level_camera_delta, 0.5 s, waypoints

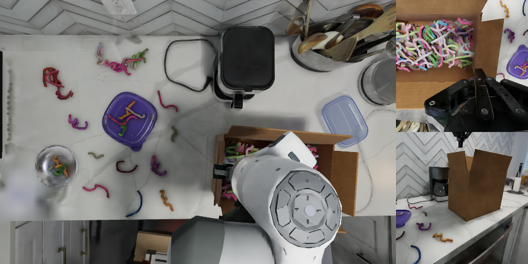R 104 605 -63, 0 100 0, -100 0 8, 0. Camera 967, 3 100 3, 100 -3 0

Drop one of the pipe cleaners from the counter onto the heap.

R480496519500501501540
